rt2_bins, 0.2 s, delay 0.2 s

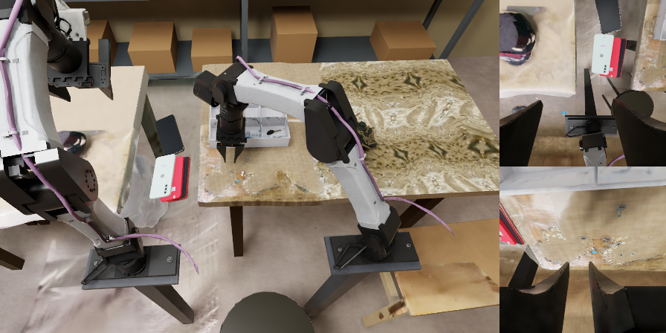R 266 55 63, 2 5 -100, -8 -100 -5, 23. L 278 349 304, 47 2 -88, 2 -100 -1, 87. Camera -240 40 777, 55 -4 -83, -6 -100 1

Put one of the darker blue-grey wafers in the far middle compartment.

0 127 128 128 128 128 128 188 128 128 128 128 128 128 0
